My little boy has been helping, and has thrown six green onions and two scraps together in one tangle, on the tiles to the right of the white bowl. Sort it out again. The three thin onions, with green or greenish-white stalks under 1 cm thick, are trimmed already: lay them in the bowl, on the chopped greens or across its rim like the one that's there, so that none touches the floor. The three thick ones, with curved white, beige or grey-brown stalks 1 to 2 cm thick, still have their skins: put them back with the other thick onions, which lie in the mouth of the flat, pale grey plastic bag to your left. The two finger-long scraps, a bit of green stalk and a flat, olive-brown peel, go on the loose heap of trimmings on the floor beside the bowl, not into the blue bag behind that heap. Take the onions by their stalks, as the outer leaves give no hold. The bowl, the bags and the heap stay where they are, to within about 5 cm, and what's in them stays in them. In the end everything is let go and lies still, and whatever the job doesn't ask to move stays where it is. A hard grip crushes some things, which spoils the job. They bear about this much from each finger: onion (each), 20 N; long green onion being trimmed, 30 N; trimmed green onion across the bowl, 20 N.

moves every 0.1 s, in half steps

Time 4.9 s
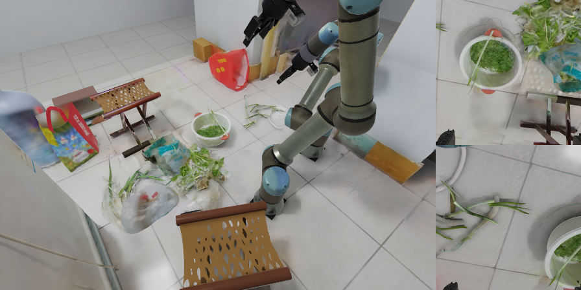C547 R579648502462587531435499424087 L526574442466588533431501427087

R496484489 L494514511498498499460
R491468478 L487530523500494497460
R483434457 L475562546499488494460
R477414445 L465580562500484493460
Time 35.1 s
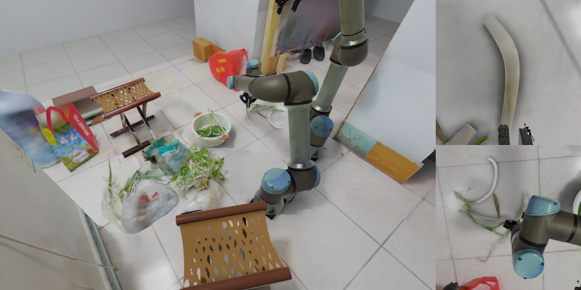C547 R575580533490598518414500450087 L550733557500600500400500493016

L501566511500514500522
L503576512500514500509
L504572505500508500500
L503560502
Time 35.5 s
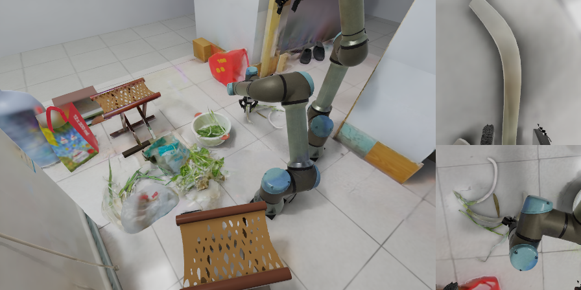C547 R575580533490598518414500450087 L551745559500600500400500500032

L500540500
L501532498
L500518497
L500510497
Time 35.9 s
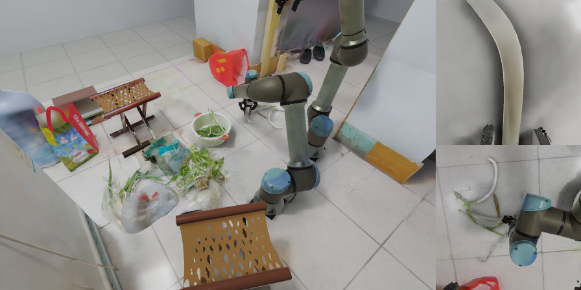C547 R575580533490598518414500450087 L550750559500600500400500500032

L501504498498500499476
L501504498498500499476
L501502498500500500477
L498500499500500500494
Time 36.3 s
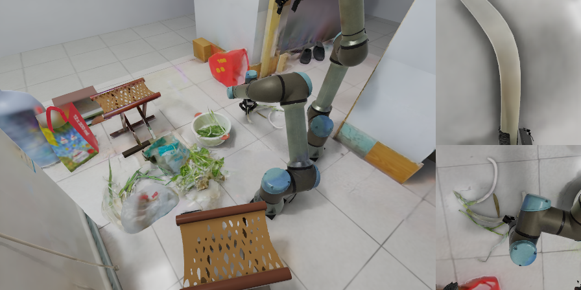C547 R575580533490598518414500450087 L551751559500600500400500500009

hold
hold
hold
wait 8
L502482501
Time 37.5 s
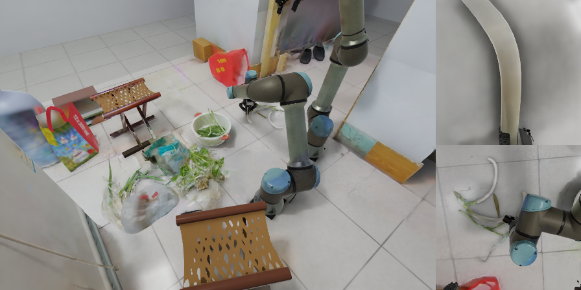C547 R575580533490598518414500450087 L551750558500600499400500500009

L500464500
L500432500
L500412500
L500414503
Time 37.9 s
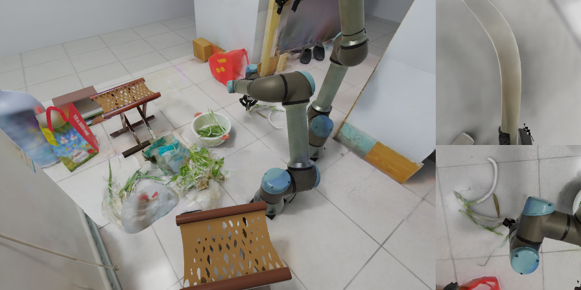C547 R575580533490598518414500450087 L550738559500600499400500500009

L500430500
L500464500
L501482498
hold
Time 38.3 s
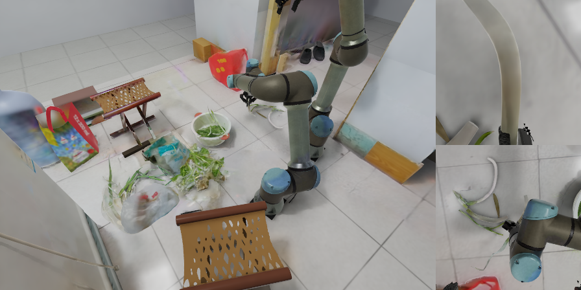C547 R575580533490598518414500450087 L550732559500600499400500500009

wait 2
L490486490500502500500
L480474480500506500500
L456448459500510500500
L443430446500514500500
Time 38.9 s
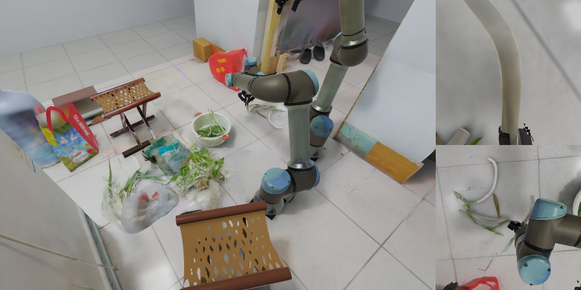C547 R575580533490598518414500450087 L545726554500600499400500504009

L425410433500518500500
L419404428500520500500
L414400424500520500500
L416400423499520502500
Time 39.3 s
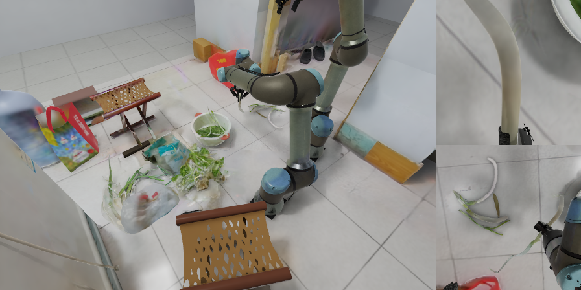C547 R575580533490598518414500450087 L531708541500600500401500516009

L411408419499522502500
L406416416499522502500
L400430411500522500500
L398438407500522500500
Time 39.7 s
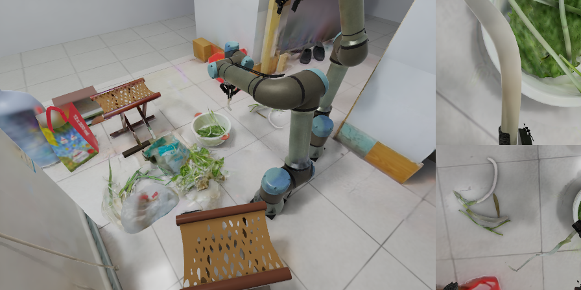C547 R575580533490598518414500450087 L513692526499600499405500530009

L394456401498522499500
L393466400498522499500
L389484398500520500500
L387490398499520502500
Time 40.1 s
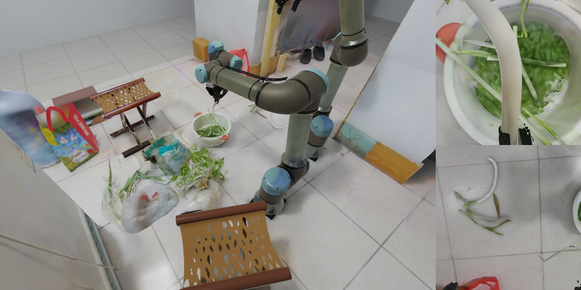C547 R575580533490598518414500450087 L493687507500600499410500543009

L387498398499520502500
L387500398497522500500
L388502397500520500500
L387502398500520500500
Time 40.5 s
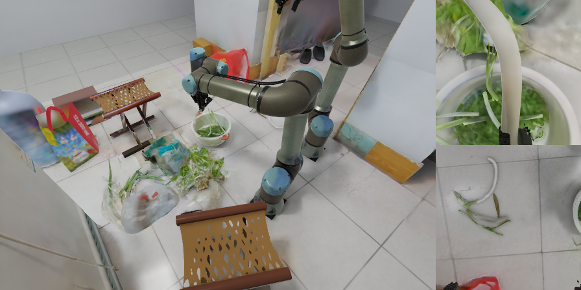C547 R575580533490598518414500450087 L472686489499600499416500554009

L387502398500520500500
L388502399500522500500
L387502398500520500500
L387502398500520500500
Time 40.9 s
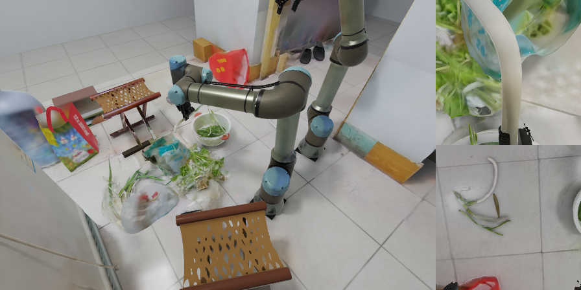C547 R575580533490598518414500450087 L451686470499600499424500565009

L385502400498520499500
L385502400498522499500
L387502398499520502500
L387502398499520502500
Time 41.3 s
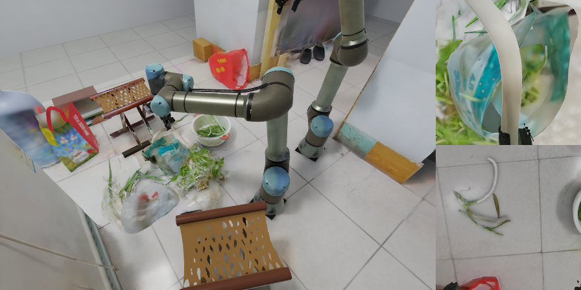C547 R575580533490598518414500450087 L430686451498600499433500575009

L387502398499520502500
L385502397498520499500
L387504398498520499500
L387504398498520499500
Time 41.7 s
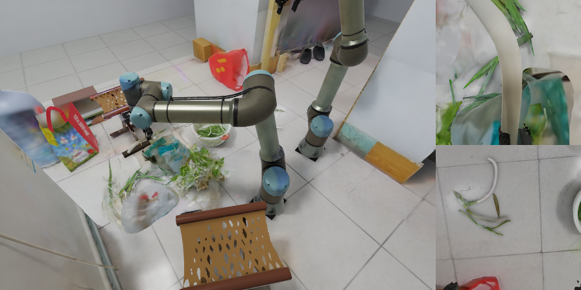C547 R575580533490598518414500450087 L409686433498600499444500583009

L387506398500522500500
L388506397500522500500
L390526401500522500500
L393546406498522499500
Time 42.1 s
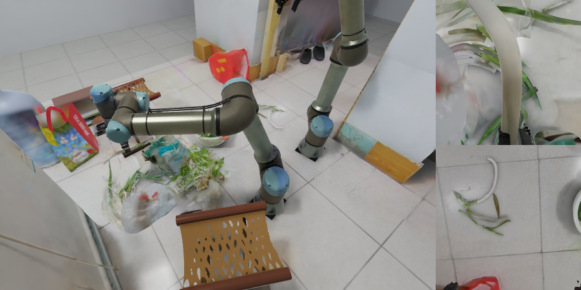C547 R575580533490598518414500450087 L389688414497600499456500590009

L410586421498514499500
L424610432
L446636449
L457644457
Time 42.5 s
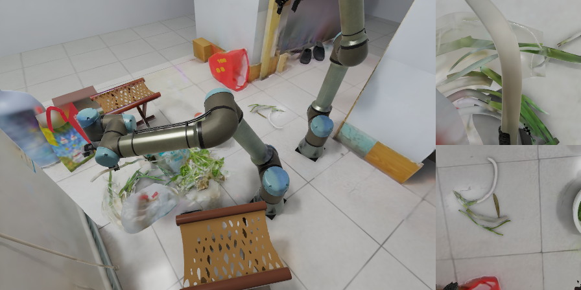C547 R575580533490598518414500450087 L375708402497600498460500592009

L466642469
L469636471
L480616480
L490602487
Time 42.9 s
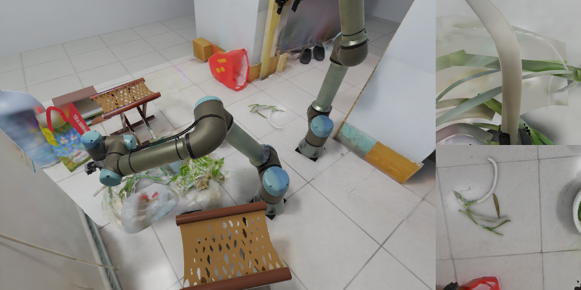C547 R575580533490598518414500450087 L370730398497600498460500592009

L498576496
L500562497
L503544500
L501536498
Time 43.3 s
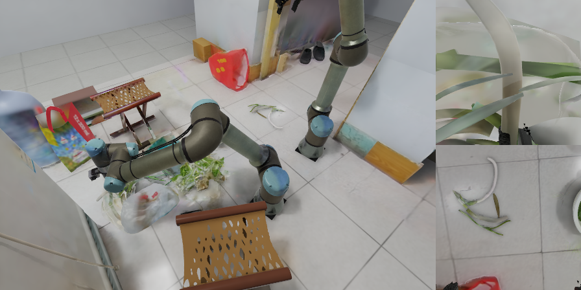C547 R575580533490598518414500450087 L369740397497600498460500592009

L503522500
L501512498
L504506498
L501506498
L501506498
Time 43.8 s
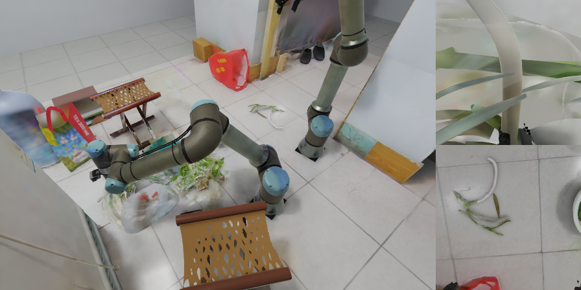C547 R575580533490598518414500450087 L370742397498600498460500592009

hold
hold
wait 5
L500498500500500500523
L500498500500500500523
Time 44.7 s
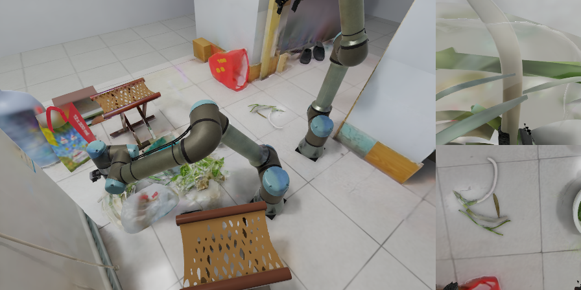C547 R575580533490598518414500450087 L370742397498600498460501592016

L502498501500500500523
L502498501500500500509
L502478501
L502458501
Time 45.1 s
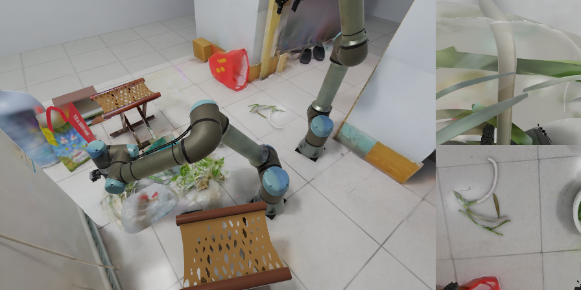C547 R575580533490598518414500450087 L370741397498600498460501592032

L502414501502504501500
L502384501502508501500
L506356505500516500500
L508348509500518500500
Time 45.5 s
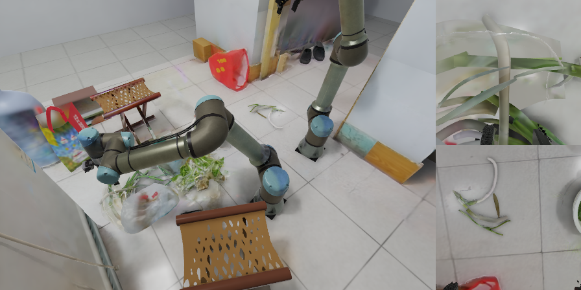C547 R575580533490598518414500450087 L371720397498600499466500594032

L535360530500522500500
L558378549500524500500
L594422574500524500500
L610452587500524500500
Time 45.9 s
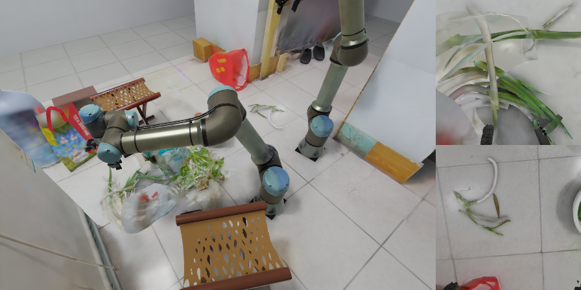C547 R575580533490598518414500450087 L383701407498600499480501598032

L624482598500522500500
L623490599500520500500
L624498598500518500500
L623496596500520500500
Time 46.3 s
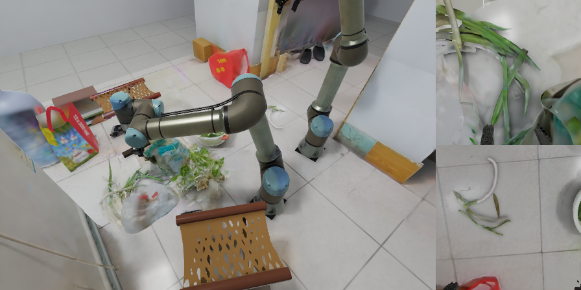C547 R575580533490598518414500450087 L405699424498600499492501600032

L623496596500520500500
L623496596500520500500
L624498598500520500500
L624498598500520500500
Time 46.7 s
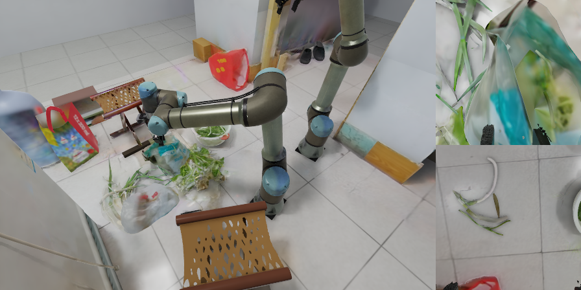C547 R575580533490598518414500450087 L428699442499600499505501600032

L626500596500520500500
L626498596500518500500
L624498595500518500500
L623498596500518500500
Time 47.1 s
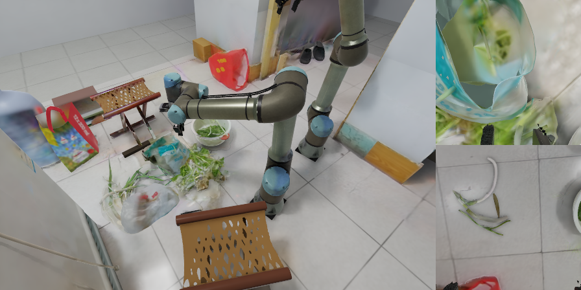C547 R575580533490598518414500450087 L451699460499600499517501599032

L626500596500520500500
L626500596500520500500
L626500596500520500500
L624500595500520500500
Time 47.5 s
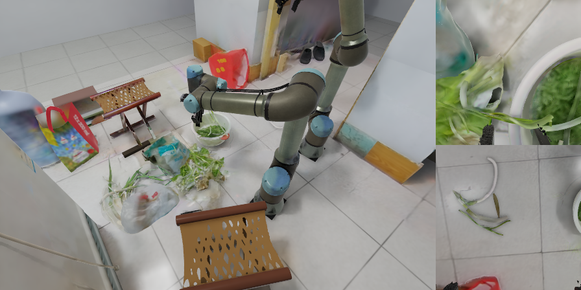C547 R575580533490598518414500450087 L473699478499600500530501596032

L626500596500520500500
L624500595500520500500
L626500596500518500500
L624500595500518500500
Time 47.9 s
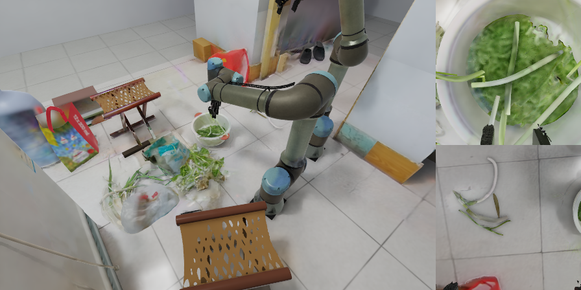C547 R575580533490598518414500450087 L496699495499600500541501591032

L626502596501518498500
L624506595501518498500
L623512596498518499500
L623518596498520499500
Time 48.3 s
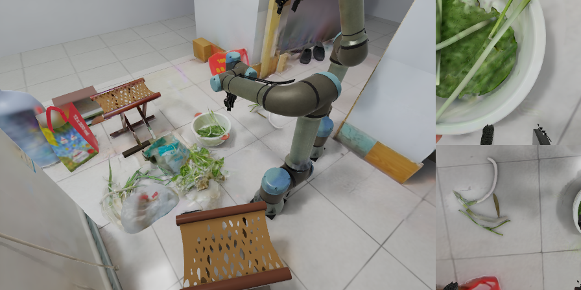C547 R575580533490598518414500450087 L519700513499600500551501586032

L621526595500520500500
L622532594501520498500
L622542594500520500500
L619548591500522500500
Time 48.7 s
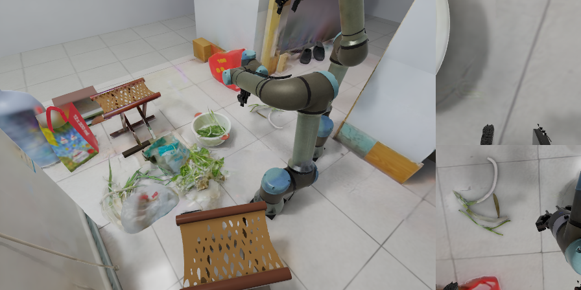C547 R575580533490598518414500450087 L541706530500600500562500578032

L615558590500522500500
L613562589500520500500
L612568588498518499500
L613570586500518500500
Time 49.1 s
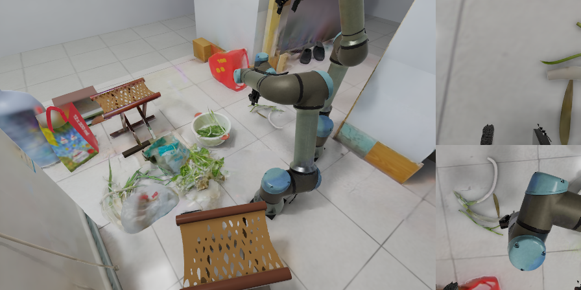C547 R575580533490598518414500450087 L561718546500600500572501570032

L597576574500516500500
L587580561501514498500
L555568537498506499500
L536554522
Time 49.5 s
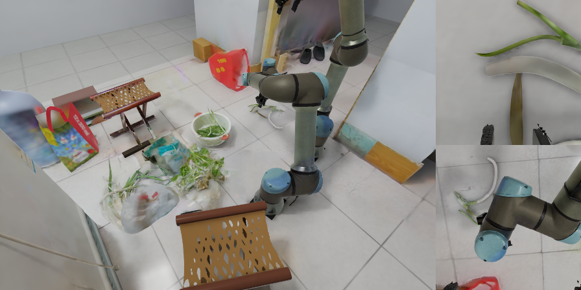C547 R575580533490598518414500450087 L575731556500600500576500564032

L514528508
L506512502
hold
hold
L503518500
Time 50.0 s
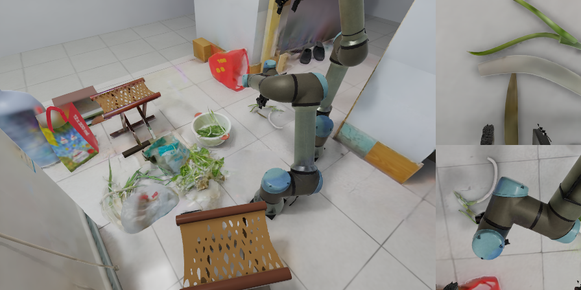C547 R575580533490598518414500450087 L576734557500600499576500565032

L503536500
L503560500
L501572498
L502566497
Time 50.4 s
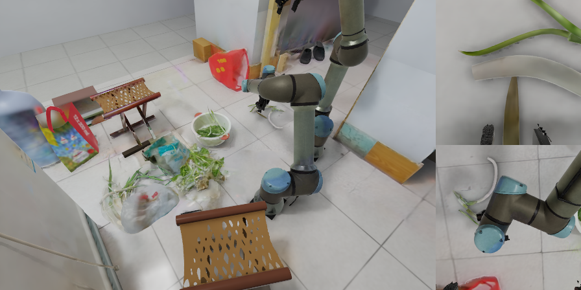C547 R575580533490598518414500450087 L576743557500600500576500565032

L502552497
L501536498
L501530498
L501516498
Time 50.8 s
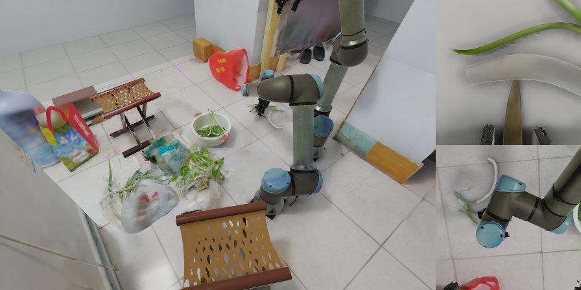C547 R575580533490598518414500450087 L576750557500600500576500565032

L501508498
L501504498500500500468
L501504498500500500468
L501502498500500500470
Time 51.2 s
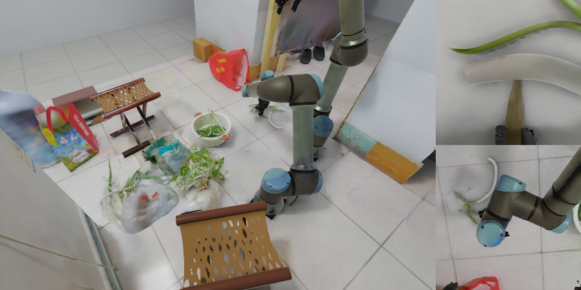C547 R575580533490598518414500450087 L576750557500600500576500565013

L501500498500500500487
L501500498500500500488
L500500500500500500488
L500482500
L500464500
L502430501
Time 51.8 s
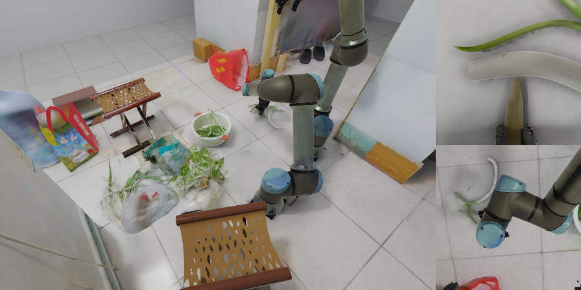C547 R575580533490598518414500450087 L576747556500600499576501565013

L500408503
L500410503
L500426503
L500460503
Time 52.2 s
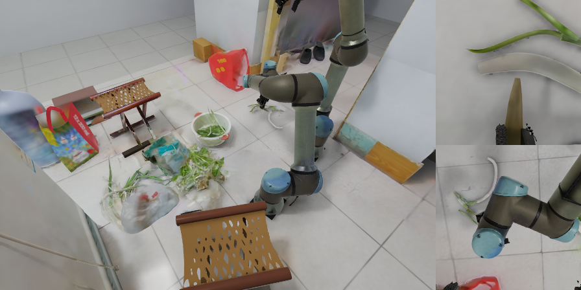C547 R575580533490598518414500450087 L576733557500600499576501565013

L500480503
L500494503
L500496503
L499496502
L500496500
hold
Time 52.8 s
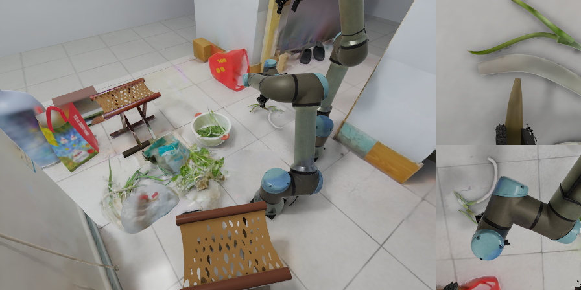C547 R575580533490598518414500450087 L576732557500600500576500565013

hold
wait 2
L488490486500502500490
L475480473
L450456447500506500490
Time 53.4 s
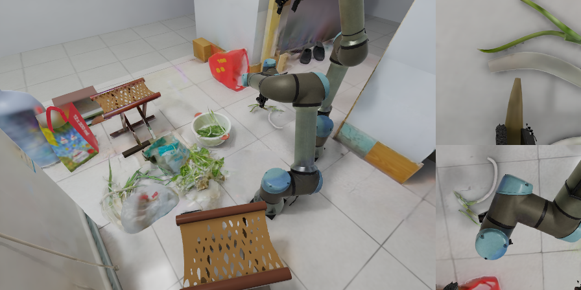C547 R575580533490598518414500450087 L574729554500600499577500564013

L433444429500506500490
L418428410500508500490
L413426403500508500490
L409426398500510500490
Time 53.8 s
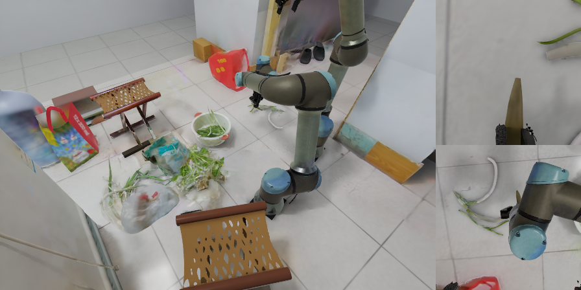C547 R575580533490598518414500450087 L559717537500600499580500560013

L406432396500510500490
L403442393500508500490
L400448391500508500490
L398460387500508500490
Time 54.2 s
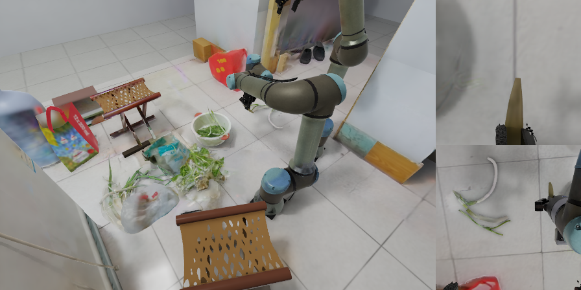C547 R575580533490598518414500450087 L542706517500600500584500555013

L398468387500510500490
L397482384500510500490
L397490384500508500490
L396498383500508500490
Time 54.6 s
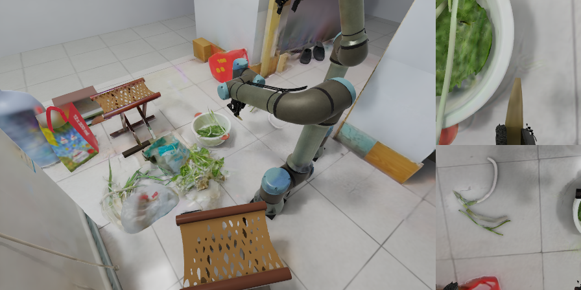C547 R575580533490598518414500450087 L523703496500600500587500550013

L396500383500508500490
L396500383500510500490
L396500383500508500490
L396500383500508500490
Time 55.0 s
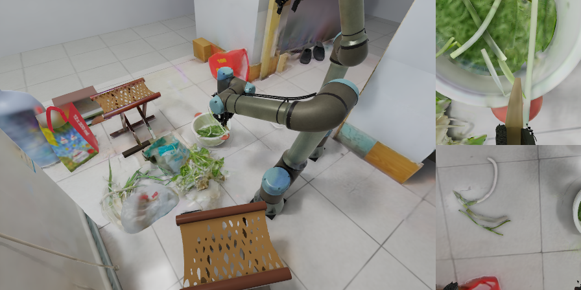C547 R575580533490598518414500450087 L503702475500600500589500545013

L396502383500508500490
L396504383498508499490
L396508383498508499490
L404528391500508500490
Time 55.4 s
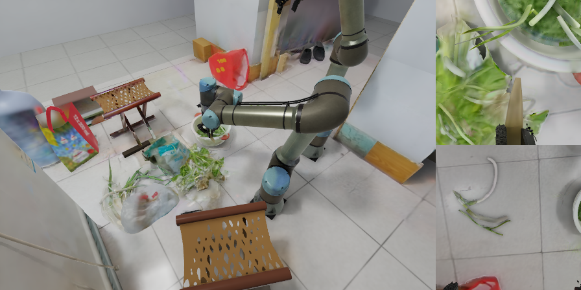C547 R575580533490598518414500450087 L484704453500600500592500540013

L411548399500508500490
L435580427
L453600446
L476604472
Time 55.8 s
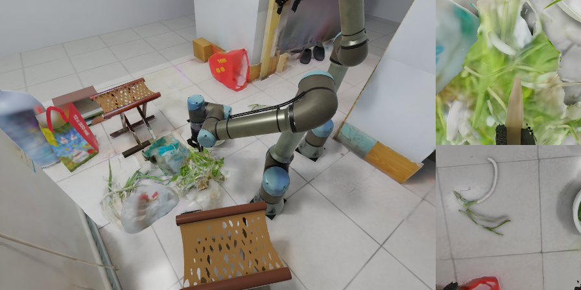C547 R575580533490598518414500450087 L473718440500600500593500537013

L486594482
L495574494
L498560496
L498542499
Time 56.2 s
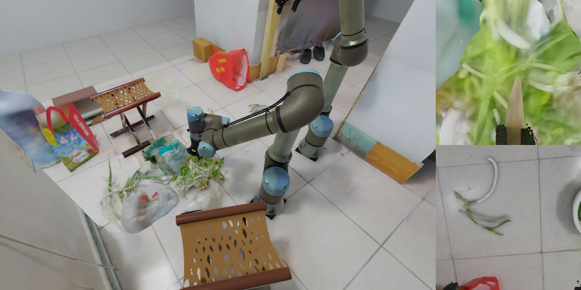C547 R575580533490598518414500450087 L472731439500600500593500537013

L501534498
L501518498
L501508498
hold
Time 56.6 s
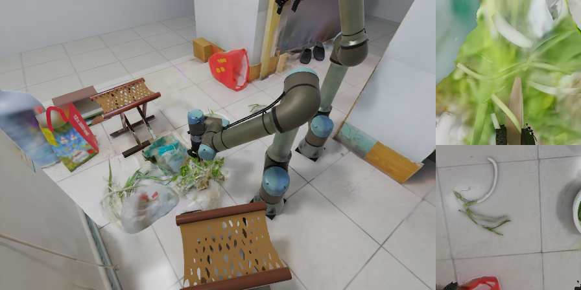C547 R575580533490598518414500450087 L472734439500600500593500537013

hold
L498502499500500500514
L498500499500500500513
L497500500500500500513
